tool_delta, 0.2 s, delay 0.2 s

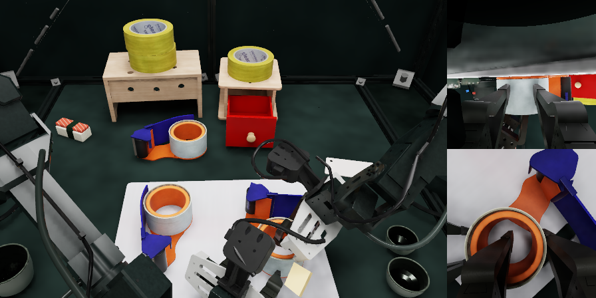R 107 466 365, -44 83 34, 60 -1 80, 33. L 70 481 304, 54 41 73, -80 -3 60, 30. Camera 510, 1 63 77, 100 -2 0

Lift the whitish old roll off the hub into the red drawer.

R500492496514500508499 L489506515498493498501
